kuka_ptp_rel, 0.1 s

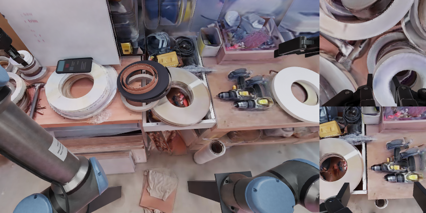R joints -73 -55 -112 -76 82 16, 377 -406 411, 46 0 -89, -2 -100 -1, 87. L joints -57 -119 -83 -68 90 -98, 631 605 121, -1 0 -100, 76 65 -1, 26. Camera 73 3 762, 41 -6 -91, -7 -100 3

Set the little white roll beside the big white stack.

L: PTP_REL {A1 0.06, A2 0.30, A3 0.13, A4 -0.52, A5 0.01, A6 0.08}
L: GRIP(0.2)
